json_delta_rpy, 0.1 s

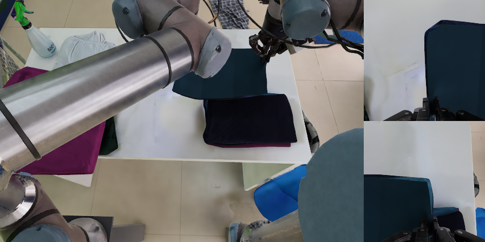R 550 -246 198, 0 -8 -100, -5 -100 8, 9. L 510 34 197, 1 9 -100, -5 -99 -9, 9. Camera 76 -3 749, 41 3 -91, 3 -100 -2

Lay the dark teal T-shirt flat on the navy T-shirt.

{"right": {"position": {"x": -3.0, "y": -4.1, "z": -2.3}, "rotation": {"roll": 0.0, "pitch": 0.0, "yaw": 0.3}, "grip": 0.00}, "left": {"position": {"x": -4.1, "y": -3.7, "z": -2.1}, "rotation": {"roll": 0.1, "pitch": -0.1, "yaw": 0.3}, "grip": 0.00}}
